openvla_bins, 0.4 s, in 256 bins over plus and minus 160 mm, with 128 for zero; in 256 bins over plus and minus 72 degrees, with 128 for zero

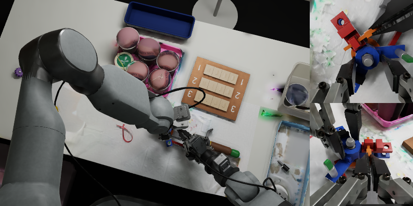R 81 92 1276, -55 -52 66, 76 -64 13, 6. L 34 91 1288, 8 21 97, 17 96 -22, 35. Camera 1317, 0 -22 -97

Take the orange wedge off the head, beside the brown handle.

133 134 127 128 128 128 0 128 128 128 128 128 128 0
